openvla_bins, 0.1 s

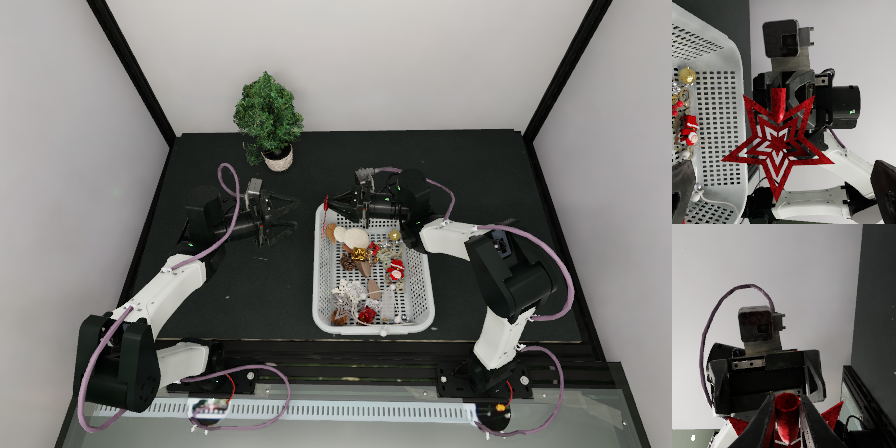R -11 -48 881, -99 -8 11, 5 55 83, 13. L -92 -20 849, 94 -22 27, 13 -51 -85, 92. Camera 941, -4 -54 -84

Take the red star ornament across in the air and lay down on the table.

128 128 128 128 128 128 0 138 127 129 131 132 128 231
